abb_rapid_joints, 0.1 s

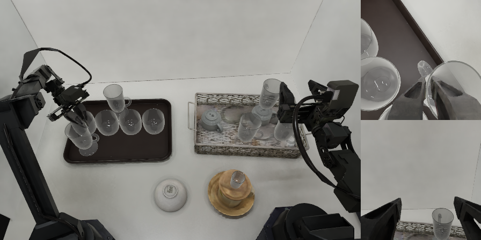R joints 1 -54 68 0 -13 1, 295 -284 389, 100 5 -3, 4 -100 -3, 67. L joints 15 39 -13 -20 98 143, 393 334 136, -45 -46 -77, -80 59 11, 5. Camera -105 34 832, 58 -4 -81, -7 -100 0
T_ROB_R: MoveAbsJ [1.0,-54.2,67.7,0.4,-12.6,0.5], vmax, fine, tool0;
T_ROB_R: g_MoveTo 67.2;
T_ROB_L: MoveAbsJ [15.3,39.3,-12.6,-19.8,98.2,142.6], vmax, fine, tool0;
T_ROB_L: g_MoveTo 5.0;

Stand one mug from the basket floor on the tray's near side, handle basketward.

T_ROB_L: MoveAbsJ [14.6,39.2,-11.6,-19.4,98.0,142.6], vmax, fine, tool0;
T_ROB_L: g_MoveTo 0.0;
